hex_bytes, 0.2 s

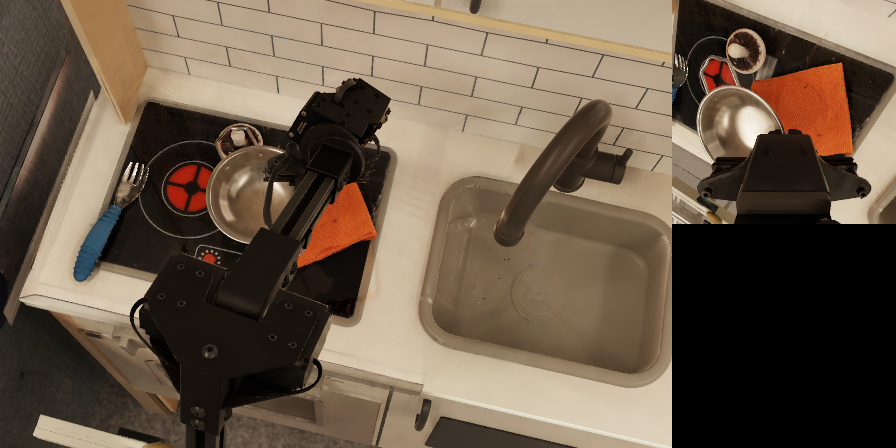R -28 804 356, -31 95 -3, 94 31 13, 6. Camera 872, 0 93 37, 100 0 0

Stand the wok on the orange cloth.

8389537DD7FD803806FFF
